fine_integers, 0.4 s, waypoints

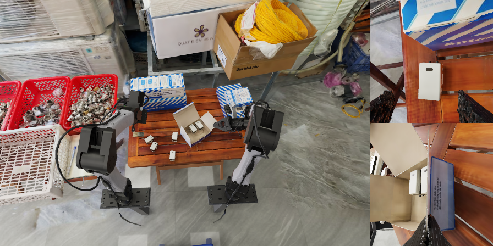R 311 -184 65, 21 85 -48, 34 -52 -78, 1. L 381 204 64, 49 18 -85, -4 -97 -23, 58. Camera -166 -27 983, 48 -1 -88, -3 -100 -1
31113,-18376,6529,-20817,-2390,-4359,136,38054,20399,6371,-28297,1466,-7308,5812

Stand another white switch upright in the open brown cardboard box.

31124,-18362,6529,-20811,-2389,-4362,0,38083,20356,5221,-28307,1747,-7021,5788
